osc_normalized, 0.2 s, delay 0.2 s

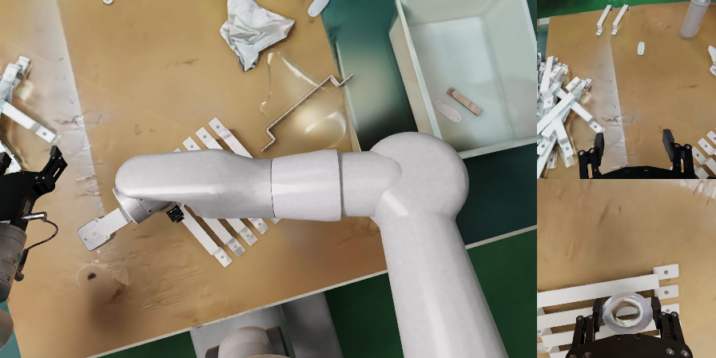R 351 82 93, -2 15 -99, 95 32 3, 56. L 458 231 273, 80 -11 -59, -13 -99 0, 70. Camera 300 -80 874, 5 -6 -100, -27 -96 4

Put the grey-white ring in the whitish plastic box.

[0.025, -0.126, 0.012, -0.004, -0.014, -0.069, 0.55, 0.000, 0.000, 0.000, 0.000, 0.000, 0.000, -1.00]
